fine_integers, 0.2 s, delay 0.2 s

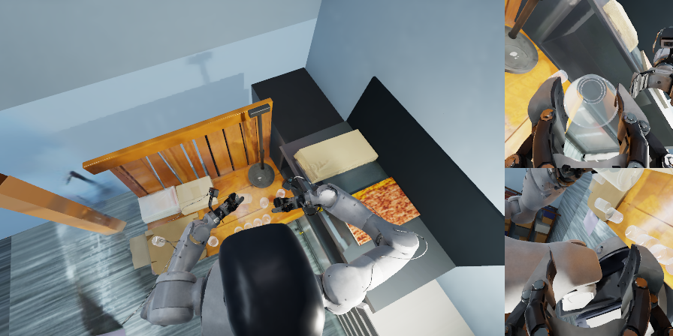R 327 -92 331, -11 95 -31, 60 -19 -78, 75. L 393 68 305, 64 -76 -11, -43 -47 77, 53. Camera 57 11 1359, 42 -1 -91, -4 -100 -1
32683,-9205,33067,-17734,-6713,-3434,7495,39280,6829,30481,17897,182,10220,5308

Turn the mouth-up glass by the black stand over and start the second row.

33780,-7158,37554,-16480,-3501,-3660,7546,36031,6741,34754,15772,1014,10113,1290
